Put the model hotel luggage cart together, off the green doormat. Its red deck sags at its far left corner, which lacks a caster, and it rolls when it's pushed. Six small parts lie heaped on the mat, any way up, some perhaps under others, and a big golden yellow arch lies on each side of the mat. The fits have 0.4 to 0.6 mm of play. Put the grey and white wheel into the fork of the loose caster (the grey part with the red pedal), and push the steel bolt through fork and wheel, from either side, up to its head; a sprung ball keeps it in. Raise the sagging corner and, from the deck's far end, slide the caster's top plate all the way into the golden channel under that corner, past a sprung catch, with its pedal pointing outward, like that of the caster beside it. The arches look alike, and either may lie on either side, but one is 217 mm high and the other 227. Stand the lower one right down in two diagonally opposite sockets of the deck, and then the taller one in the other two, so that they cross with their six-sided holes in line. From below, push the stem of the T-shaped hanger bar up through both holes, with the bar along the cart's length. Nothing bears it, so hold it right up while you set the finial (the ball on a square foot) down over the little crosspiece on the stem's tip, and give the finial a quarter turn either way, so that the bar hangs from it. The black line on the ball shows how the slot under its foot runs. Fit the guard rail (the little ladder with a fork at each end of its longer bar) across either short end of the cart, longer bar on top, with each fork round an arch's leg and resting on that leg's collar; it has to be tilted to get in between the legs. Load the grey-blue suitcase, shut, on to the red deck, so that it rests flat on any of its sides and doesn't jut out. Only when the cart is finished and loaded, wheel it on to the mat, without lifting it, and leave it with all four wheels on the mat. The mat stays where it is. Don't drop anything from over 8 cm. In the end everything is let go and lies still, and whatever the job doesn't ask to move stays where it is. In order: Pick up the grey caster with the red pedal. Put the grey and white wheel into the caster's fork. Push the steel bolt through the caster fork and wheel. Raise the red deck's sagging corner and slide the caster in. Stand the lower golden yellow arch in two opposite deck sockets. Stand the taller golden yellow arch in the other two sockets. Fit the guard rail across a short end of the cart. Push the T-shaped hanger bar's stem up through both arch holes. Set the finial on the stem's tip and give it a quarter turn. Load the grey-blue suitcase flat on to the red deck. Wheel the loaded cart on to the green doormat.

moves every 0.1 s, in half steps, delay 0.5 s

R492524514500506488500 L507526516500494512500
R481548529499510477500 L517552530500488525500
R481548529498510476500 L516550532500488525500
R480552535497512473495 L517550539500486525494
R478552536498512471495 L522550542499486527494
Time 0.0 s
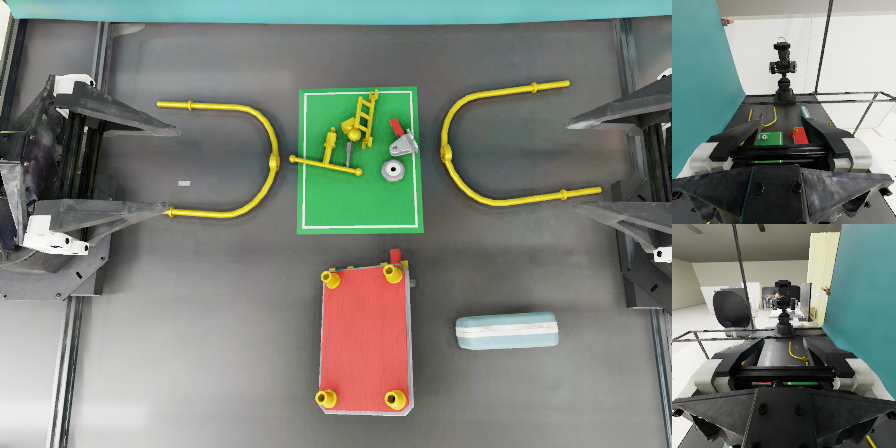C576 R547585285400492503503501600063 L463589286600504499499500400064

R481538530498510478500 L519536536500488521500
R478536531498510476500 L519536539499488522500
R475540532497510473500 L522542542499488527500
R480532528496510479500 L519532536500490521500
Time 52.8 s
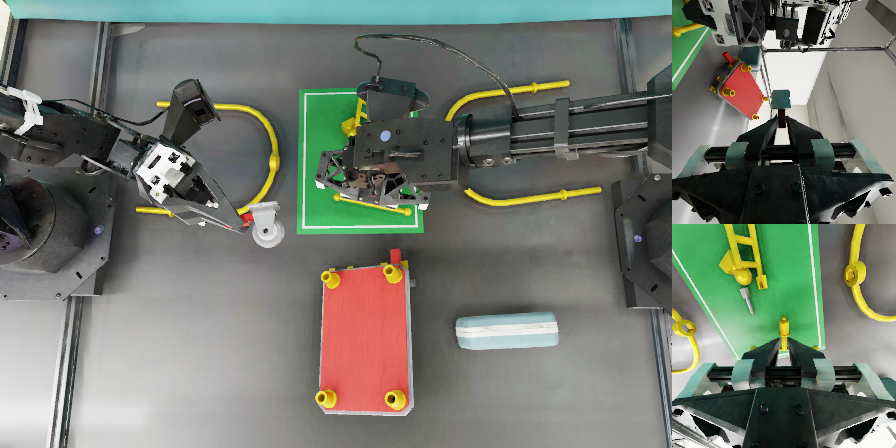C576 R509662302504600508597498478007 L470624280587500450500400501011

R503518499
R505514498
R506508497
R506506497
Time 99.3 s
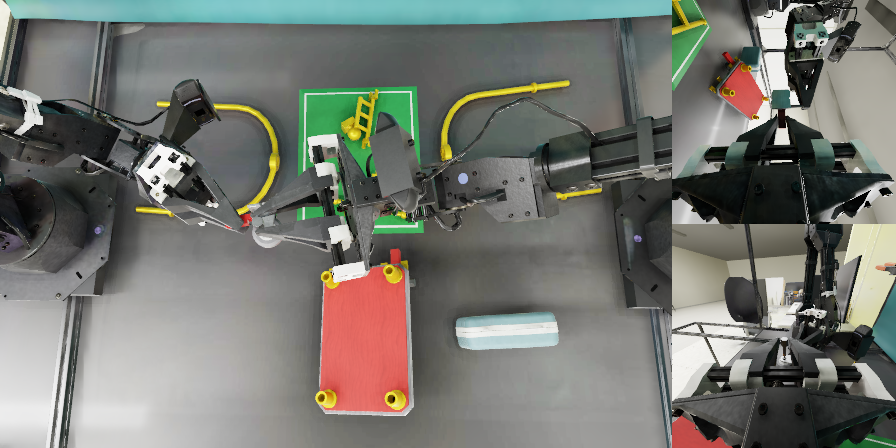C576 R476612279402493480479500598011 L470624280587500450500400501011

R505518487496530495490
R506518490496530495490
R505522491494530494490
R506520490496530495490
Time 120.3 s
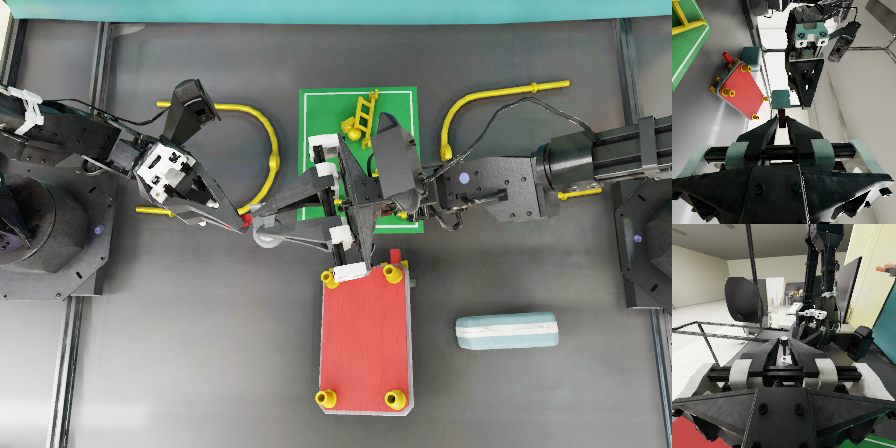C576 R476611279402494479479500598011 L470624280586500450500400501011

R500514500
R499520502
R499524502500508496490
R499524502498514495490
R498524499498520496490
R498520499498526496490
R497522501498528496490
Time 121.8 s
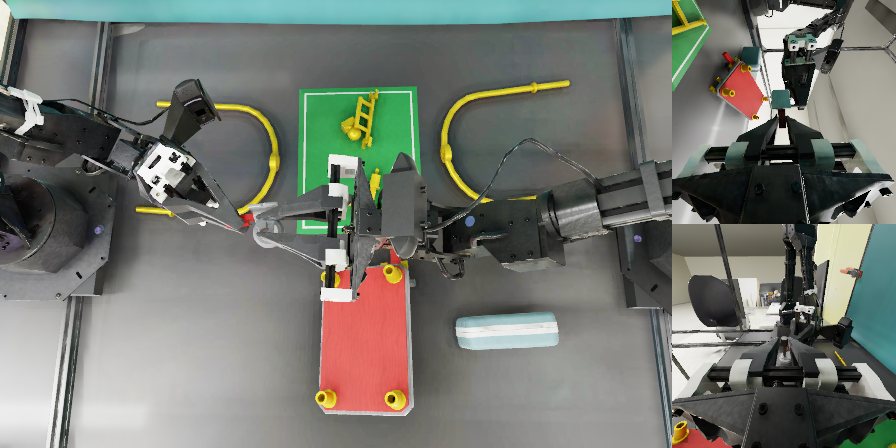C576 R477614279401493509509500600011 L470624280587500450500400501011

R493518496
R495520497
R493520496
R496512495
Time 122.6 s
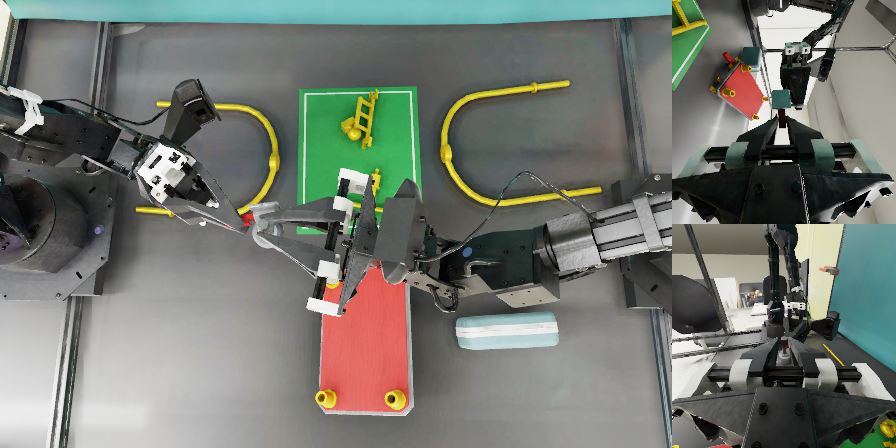C576 R476616279402495522521501598011 L470624280587500450500400501011

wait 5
R500502500501512503490
R500506500499524502490
R499510502497530501490
R499516502498532499490
R499514502498522499490
R501510503498510499490
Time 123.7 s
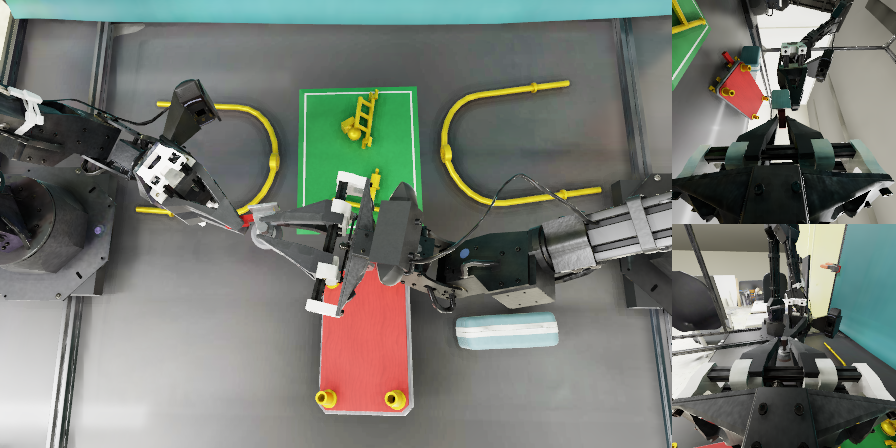C576 R476617279403495522522501597011 L470624280586500450500400501011

R501506503
R499504502
R500504500
R500504500
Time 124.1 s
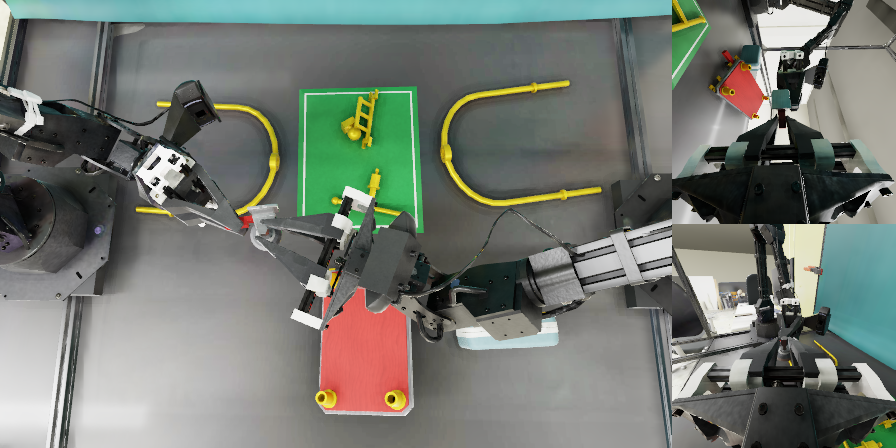C576 R476617278408494538538501592011 L470624279586500449500400501011

R500504500
R500504500
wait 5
R500504500500500500514
R500502500500500500512
R499502502498500499509
R501494503 L498500495
R502496504 L498500495
R502496504 L498500496
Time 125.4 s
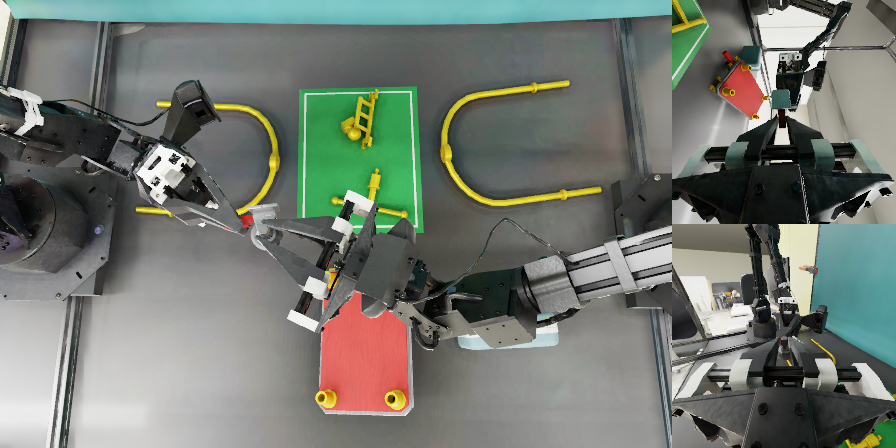C576 R476618279409494541541501591012 L470624279586500450501400501011

R501496503 L498498496
R501494503
R501494503
R501494503
R501494503
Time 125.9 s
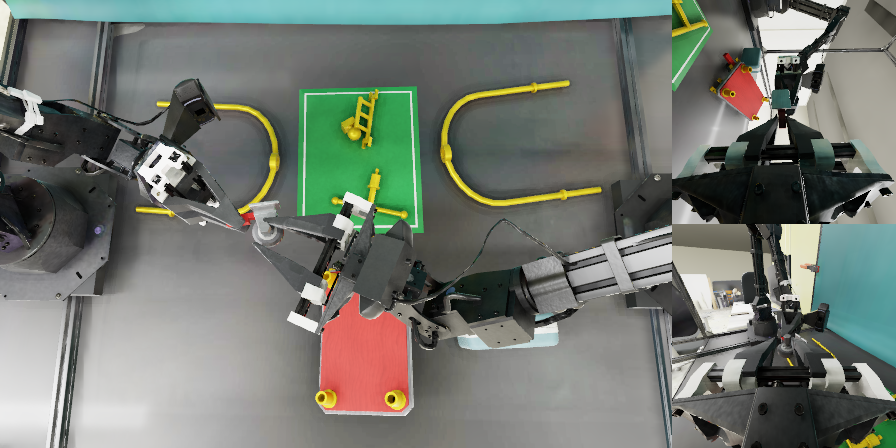C576 R476619278408495540540500592021 L470624280587500450501400501011

R501494503
R501496503
hold
hold
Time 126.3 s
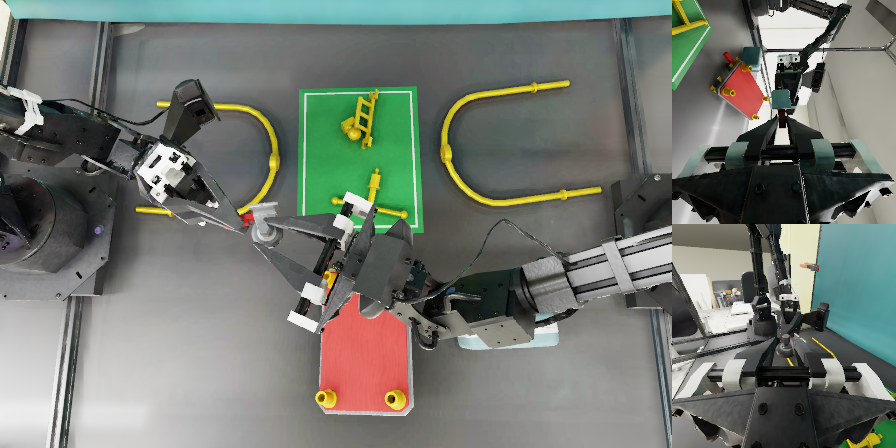C576 R476619278409496540540501592021 L470624280587500450501400501011

R505486498
R510476499
R507466499
R504470500
R502482501
R502492501
hold
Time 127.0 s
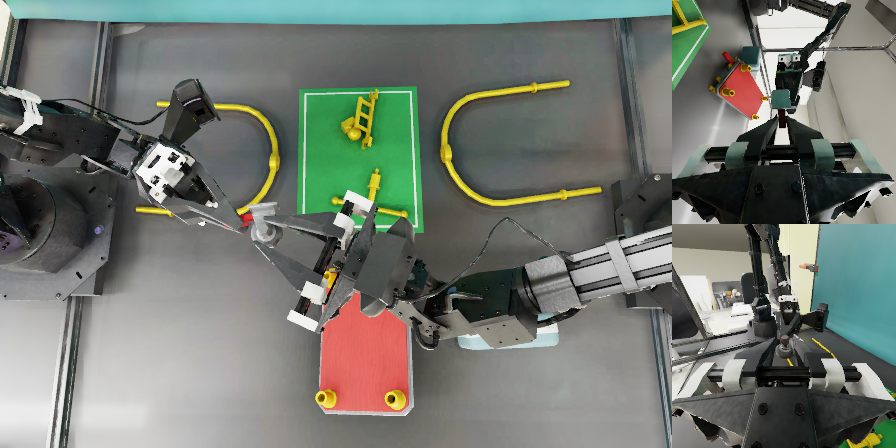C576 R476617279409495541541502591021 L470624280586500450500400501011

hold
hold
hold
hold
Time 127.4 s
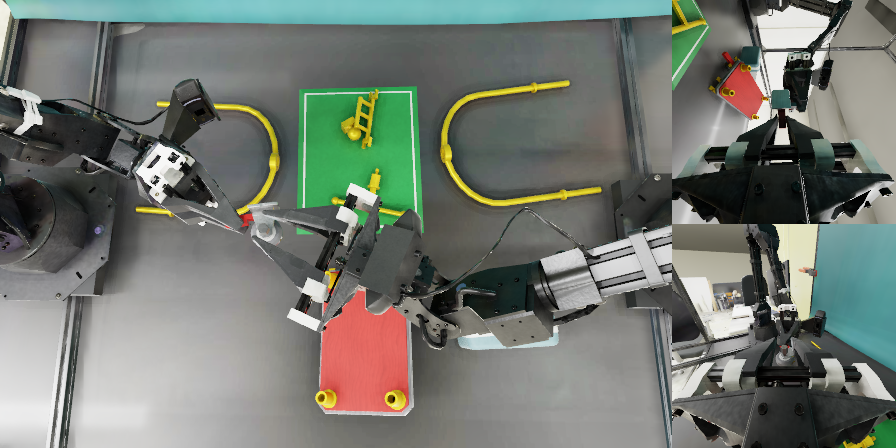C576 R477613279409495540540503591021 L470624280586500450500400501011

R500502500500500500478
R500502500500500500478
R500502500500500500490
hold
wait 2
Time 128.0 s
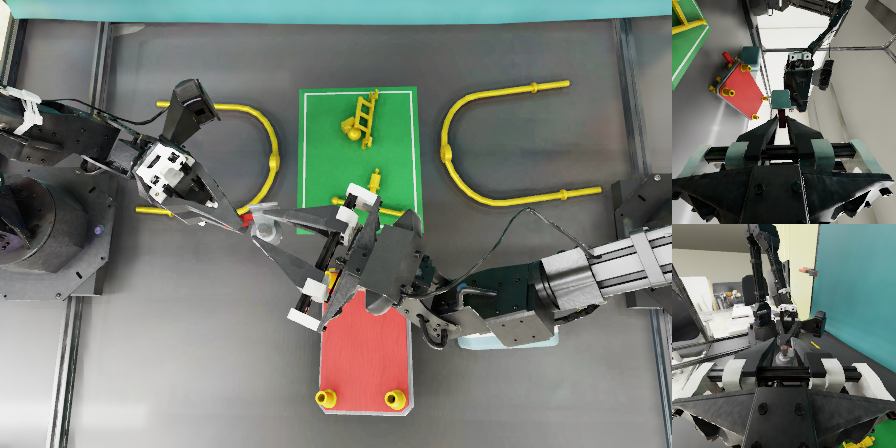C576 R477613279409495540540502591010 L470624280586500450500400501011

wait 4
R497510501
R496514502
R495516502
R496522500
R496524502
R496524502
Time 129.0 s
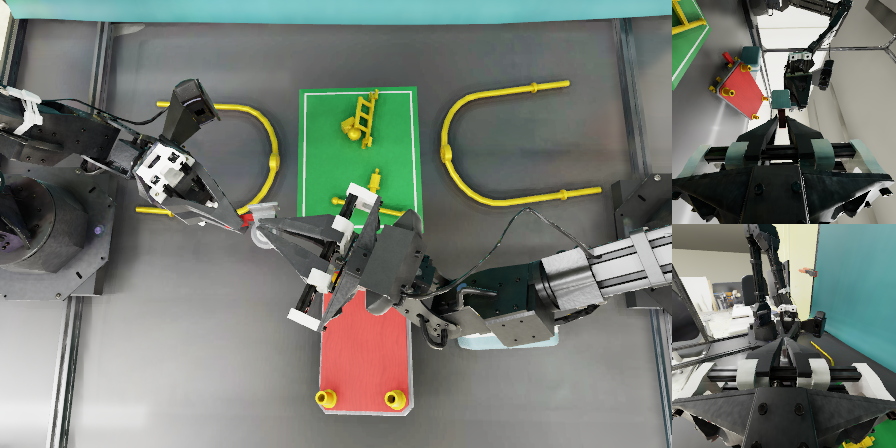C576 R477612279409495540540502591000 L470624280586500450500400501011

R496526502
R498522503
R498516503
R498512503
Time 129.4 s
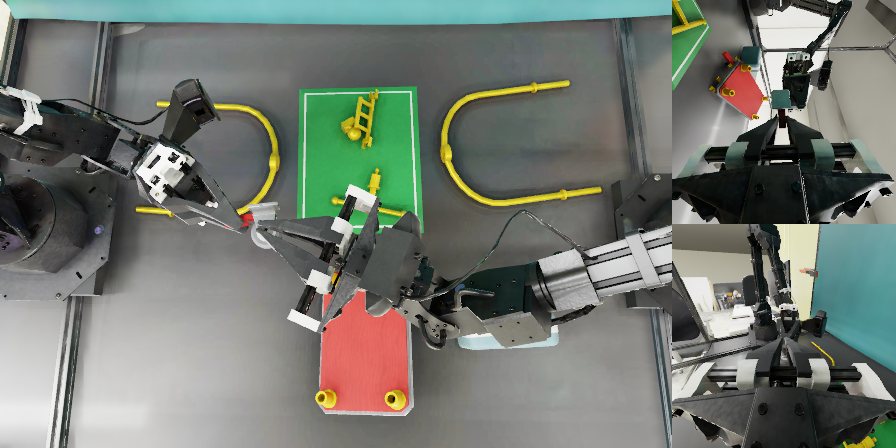C576 R477614278408494540540502592000 L470624280586500450500400501011

R498512503
R498512503
R498512503
R498510503
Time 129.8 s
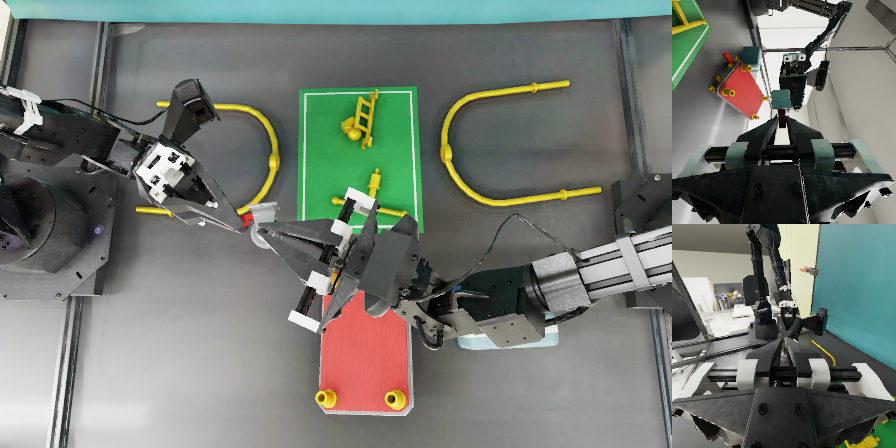C576 R476615278408494540540502592000 L470624280586500450500400501011

R498510503
R499508502
R499508502
R499506502
R499506502
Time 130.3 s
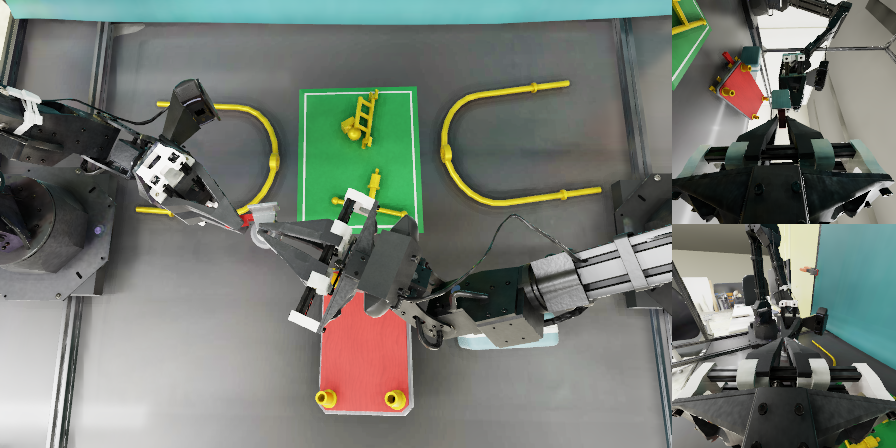C576 R476616278408494540540502592000 L470624280586500450501400501011

R499506502
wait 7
R503488499
R508472498
R508474498
R506476497
R505480496 L501504498
R505480496 L500504500
R505480496 L499504497
R505480496 L499504497
R503484495
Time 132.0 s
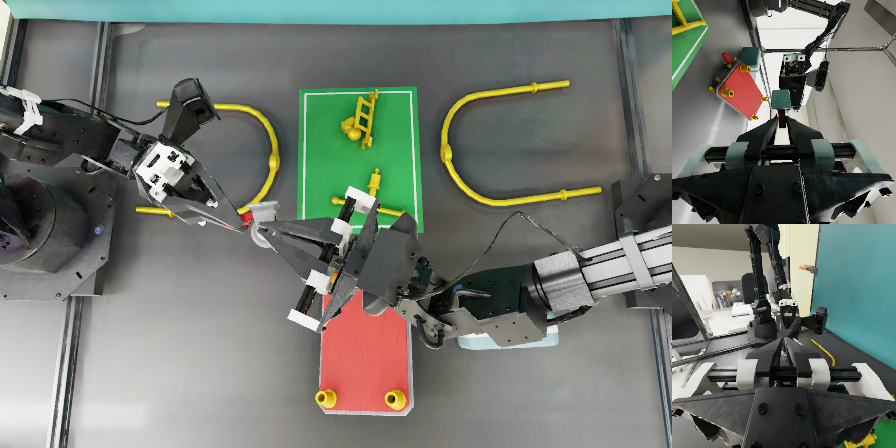C576 R477615279409496540540502592000 L470624280587499450500400502011

R500488496
R499494497
R499496497
R499496497
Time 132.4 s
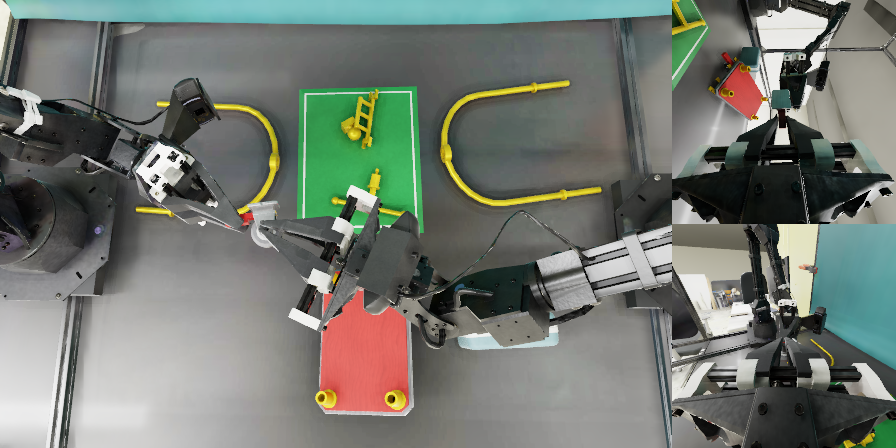C576 R477615279409496541541502591000 L470624280587499450500400502011

R500496496
R500496496
R500498496
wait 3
R527496490497498498514 L507506504508508493490
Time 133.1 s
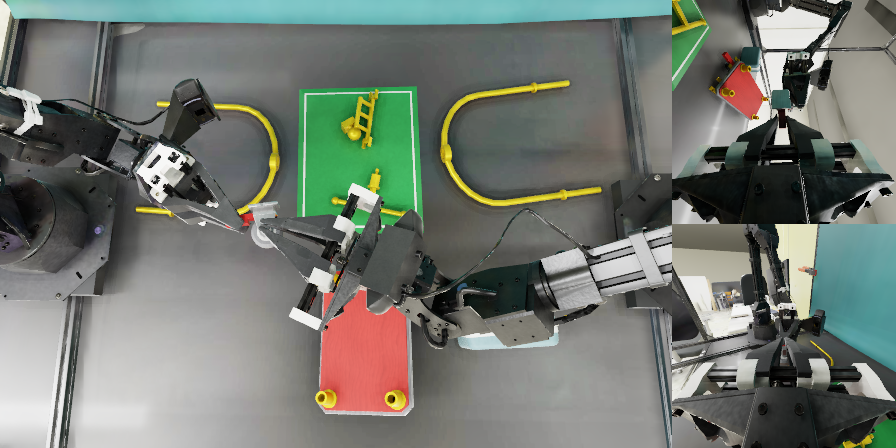C576 R477613279409495541541502591000 L470624280587500450500400501011

R554490478496494495506 L515510506518516485490
R549492475495494497500 L514506508517514487490
R539512483489486491500 L515506511518516485490
R533530494481476485500 L517510510522522482490
R533538498476472477506 L521510512524526477490
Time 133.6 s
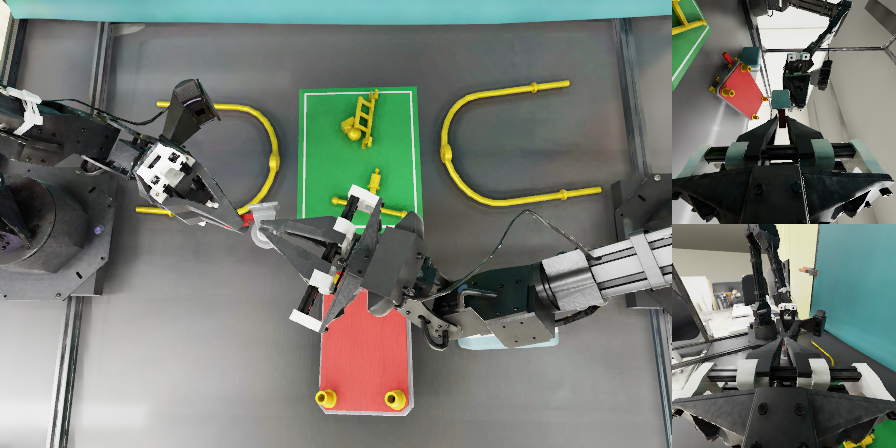C576 R478613278409495540540502592002 L470625279586500448500400500011

R530542503475472475506 L522512515525526475490
R528548504475476472506 L522512515525526475490
R526550503476476470500 L522512515525526475490
R525552500475480467506 L523510513526526478490
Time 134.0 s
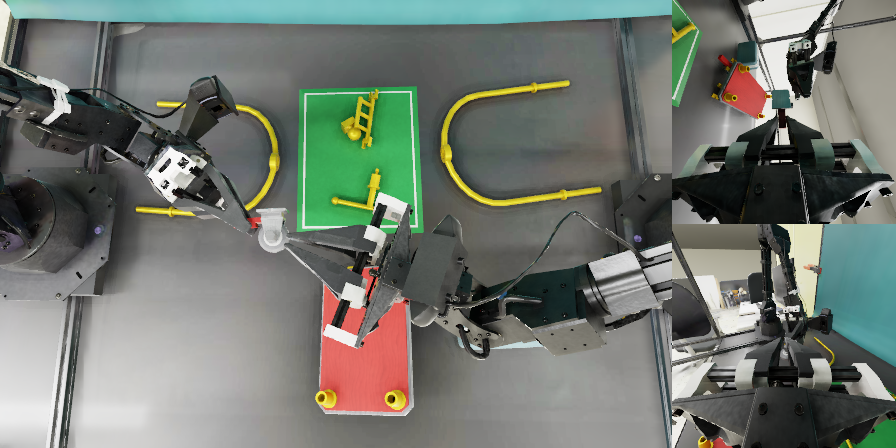C576 R485612274406499534533506594002 L473627280580499440491401490011

R527554501477482464500 L521510512526526478490
R525554500478486462506 L521510512527526476490
R522554501479488460500 L521510512527526476490
R519558499482490455506 L522510510527528476490
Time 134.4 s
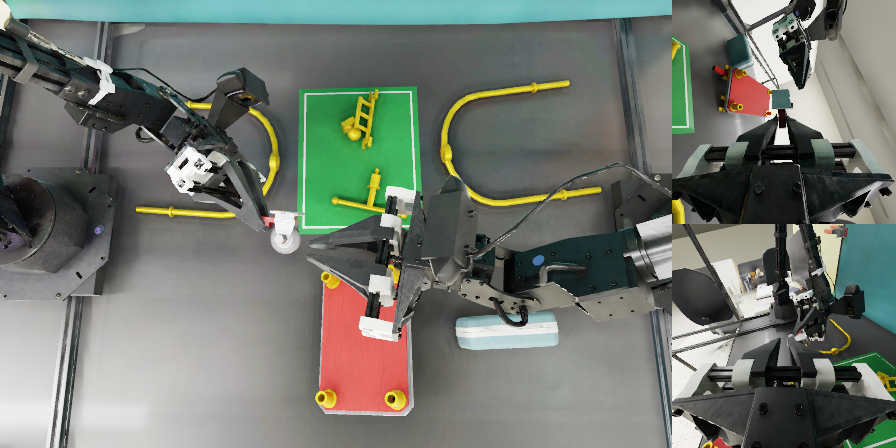C576 R491617272403519513517519597009 L477630281567499425472407476011

R515554502484494454505 L522510510527528476490
R509548500489498455507 L523510508528528475490
R504546500493502455505 L523510508525528475490
R501550498499506453506 L525508509525528475490
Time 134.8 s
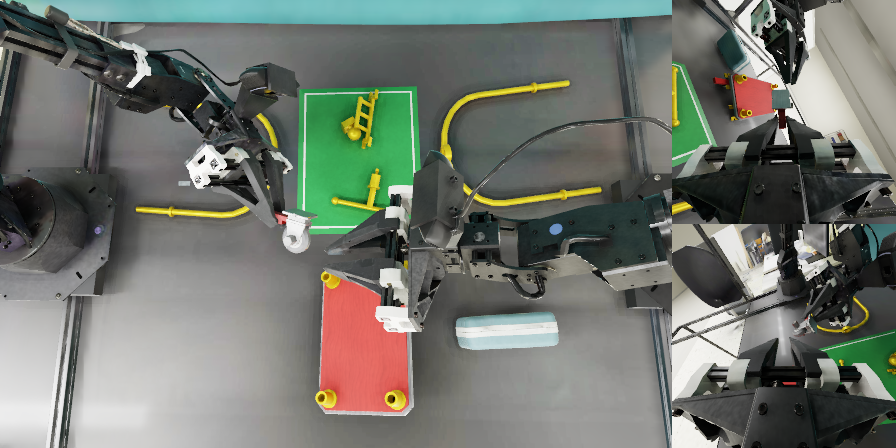C576 R495623271407536500512530595015 L480633283556503417457415469011

R497558501507506451500 L523508508527528476490
R494558499515508453507 L525506509528526475490
R493556492516510456505 L524506511528526475490
R492554491521514459506 L524506511527526476490
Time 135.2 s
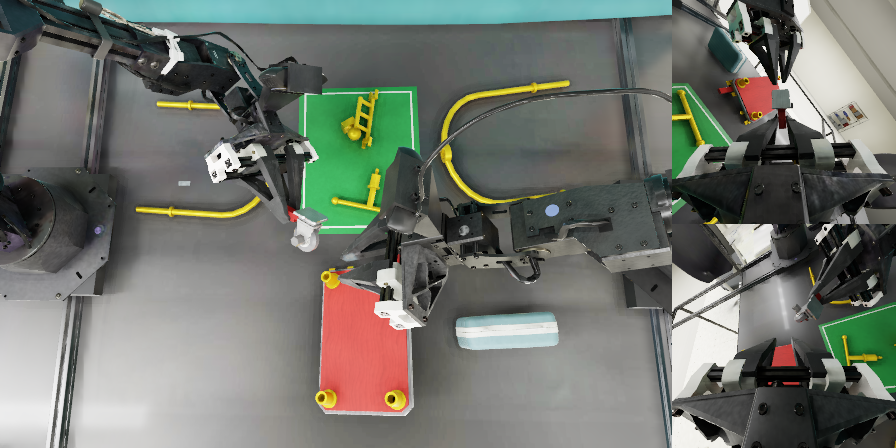C576 R498632269422561491517536592024 L484636285540511409438430465011

R489552491526516462500 L525506509527528476490
R485552494530518467506 L526506510528528475490
R484552496533520470500 L526506510528528475490
R489536499522514482500 L526506510528526475490
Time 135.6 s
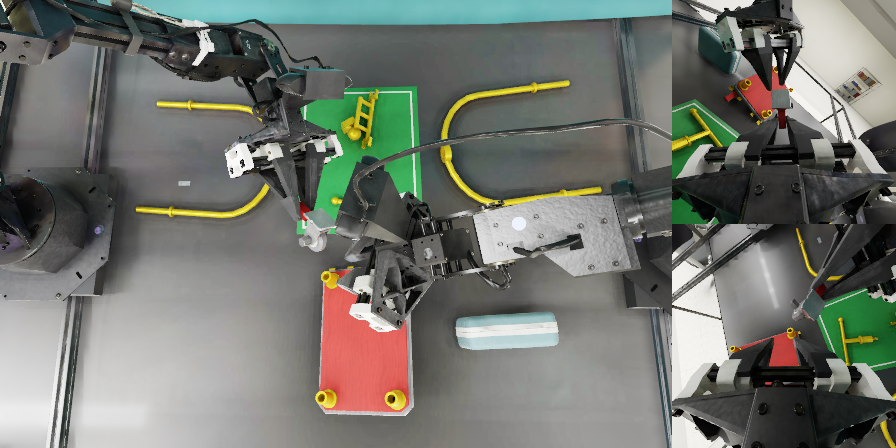C576 R498640269440580499532525592032 L487640286526521406423445466011

R494520499512506491500 L526504510528526475490
R495512504505504496500 L528504511528526475490
R497512505 L530504512528526475490
R499510502 L530504512528526475490
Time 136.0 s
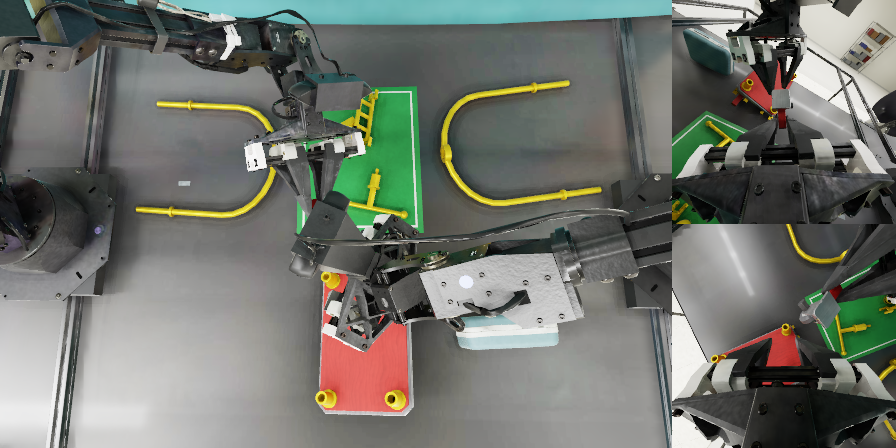C576 R496647268458589518544502590039 L491643288513534407411462474011

R499512502 L530502512528524475490
R499508502 L528514507525522475490
R499506502 L529522502524520477490
R500502500 L522514498516514484490
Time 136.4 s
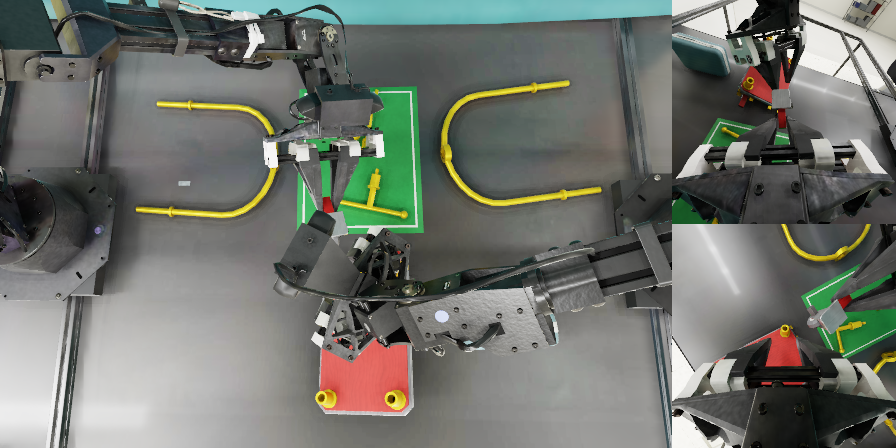C576 R496648268461589524546496589039 L494646290503547412404478485011

L516510495509506492490
L512508495503500495490
L511510497503496495490
L510504494502496497490
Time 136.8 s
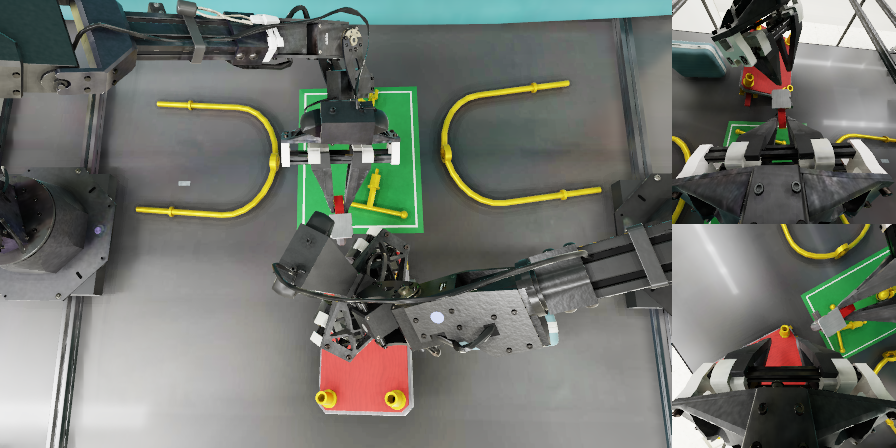C576 R495650268462589524547496588039 L498651291496560420400493499011

L507504492
L503504490
L503504490
L505504491
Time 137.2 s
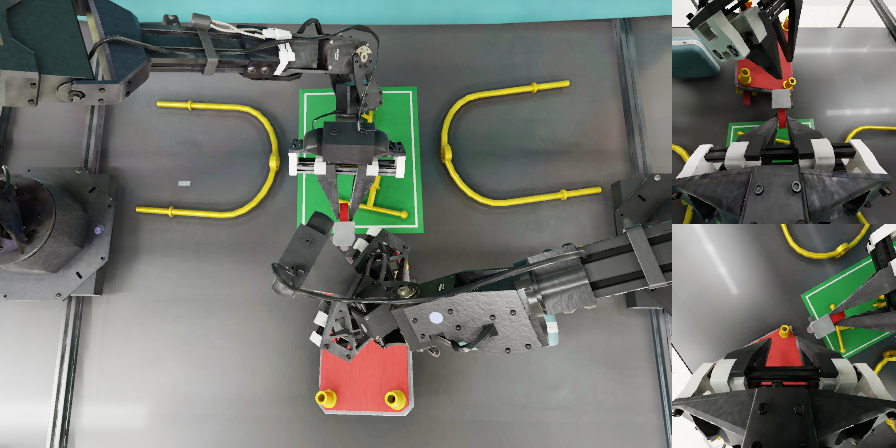C576 R495650268463590524547496588039 L499655290495563422400496502011

L506498494
L505492496
L504488498
L505488498
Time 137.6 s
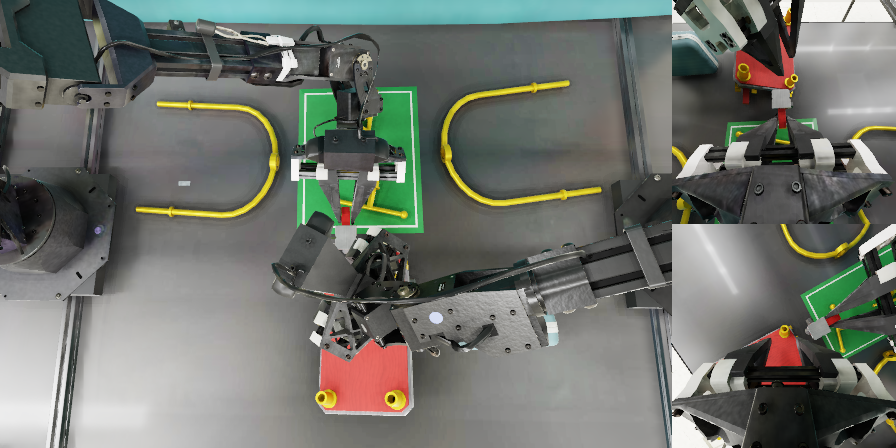C576 R495650268463590524547496588039 L499657289496563423400496502011

L505488498
L505488498
L503488499
L503488499
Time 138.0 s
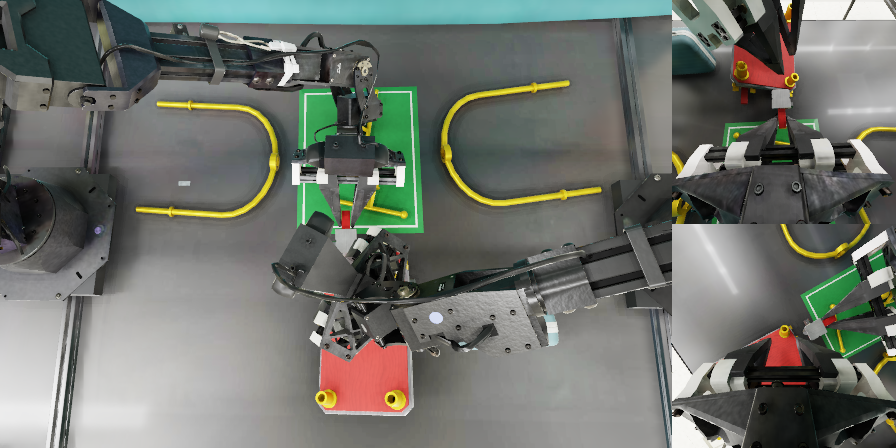C576 R495650268463590524547496588039 L499659288496563423400496502011

L503490499
L503488502
L502492501
L502494501
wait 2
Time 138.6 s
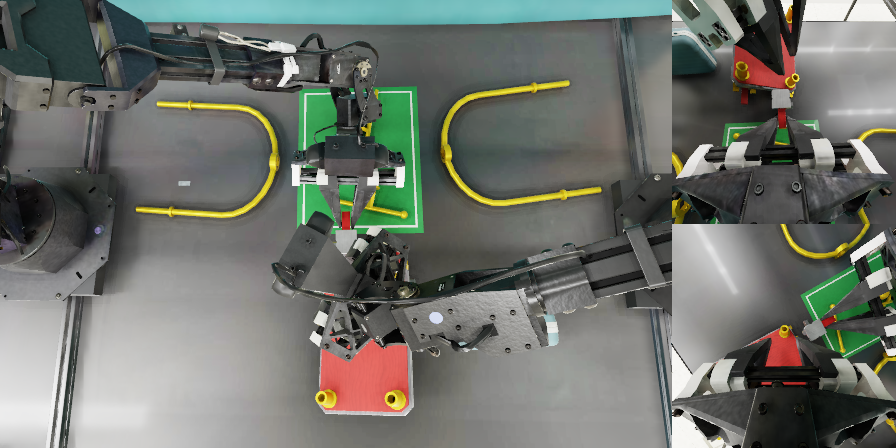C576 R495650268463590524547496588039 L499659288496563422400496501011

hold
R493514505
R488524509
R485528510
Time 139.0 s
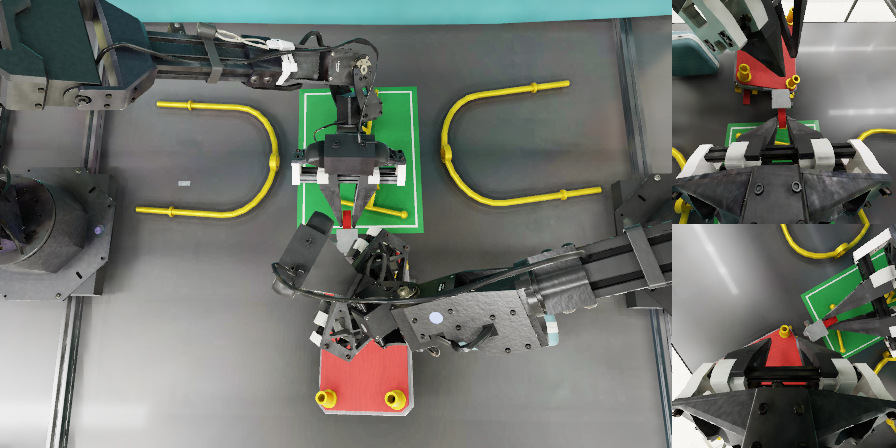C576 R495650268463590524547496588039 L499658288497563423400496501011

R488520509
R488514514
R489514515
R490516513
R490516513
R490514513
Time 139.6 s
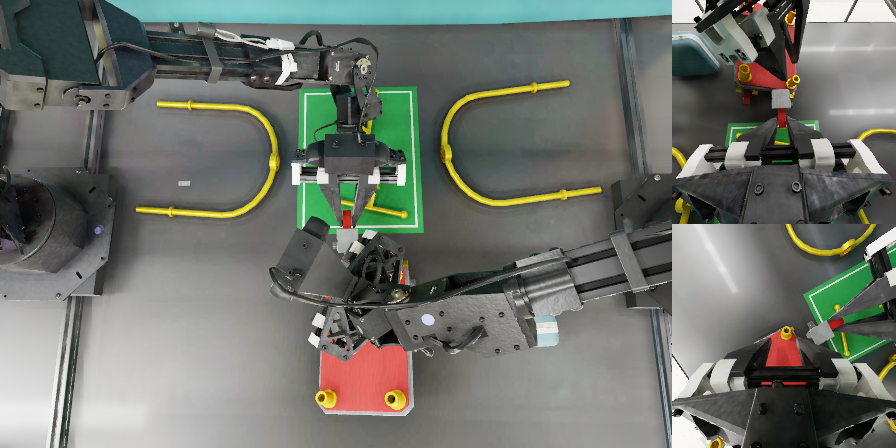C576 R494653267463590524546495589039 L499658288497563423400496501011

R490514513
R491508511
R494504510
R497498510
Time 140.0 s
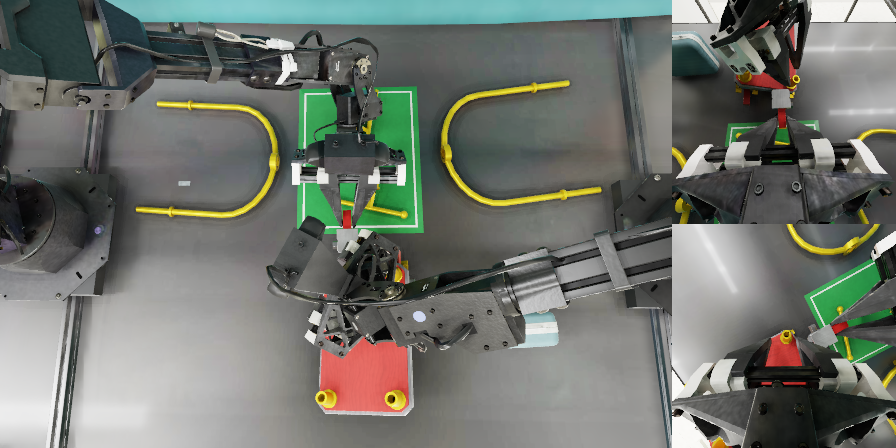C576 R493656268463590524546495589039 L499658288497563423400496501011

R497498510
R496498507
R498498503
hold
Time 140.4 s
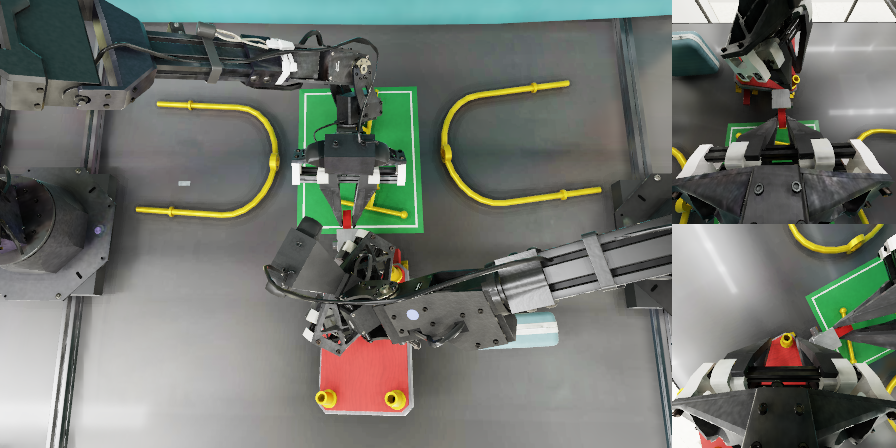C576 R492658269463590524546495589039 L499658288497563423400496501011

hold
hold
R500500500498500499461
R500500500498500499461
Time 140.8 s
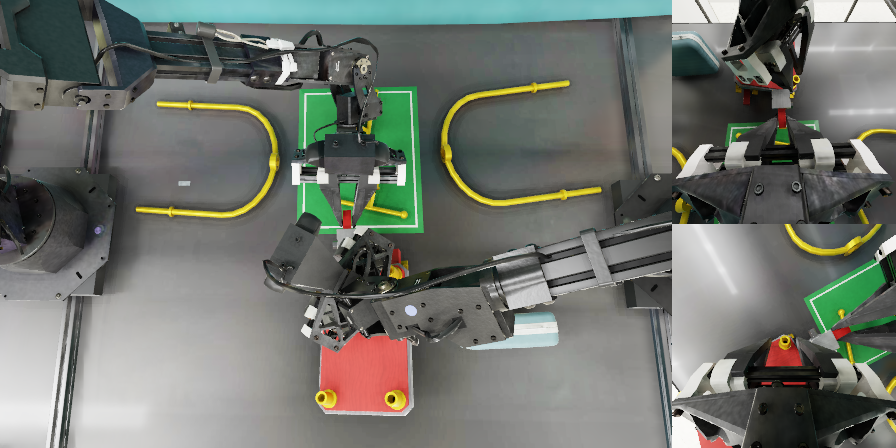C576 R492658270463590524547496588039 L499658288497563423400496501011

R502502501500502500475
R500500500500502500485
R500500500500500500485
R500500500500500500485
hold
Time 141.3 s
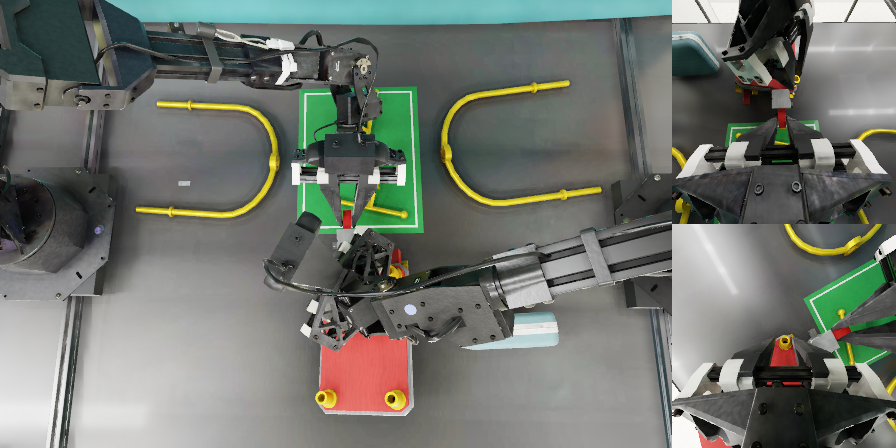C576 R492658270463590524547496588016 L499658288497563422400496501011

hold
hold
hold
hold
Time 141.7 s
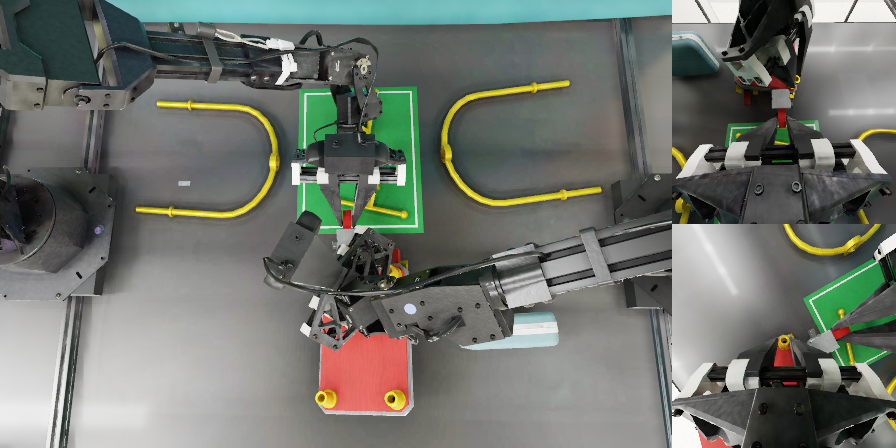C576 R492658270463590524547496588016 L499658288497563422400496501011

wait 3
R505488496505500512490
R508476493510500522490
R515466490515496529490
R517458482517492530490
R520460481518492529490
R522460482520492530490
R522460478519492531490
R522460478520492530490
